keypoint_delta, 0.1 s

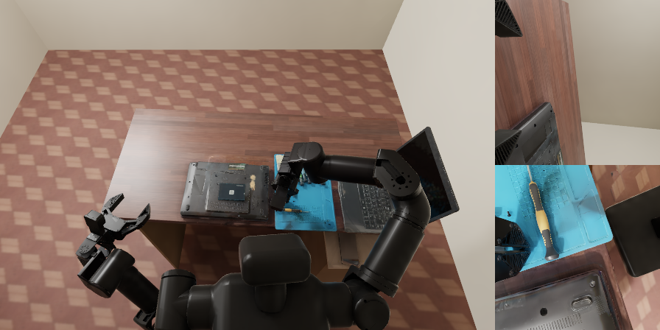R 125 1085 504, 0 100 0, -93 0 36, 4. L -398 976 465, 35 25 90, 93 1 -37, 103. Camera 1098, -1 85 52, 100 1 0

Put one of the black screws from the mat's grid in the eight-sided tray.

R500489500496500501505500497
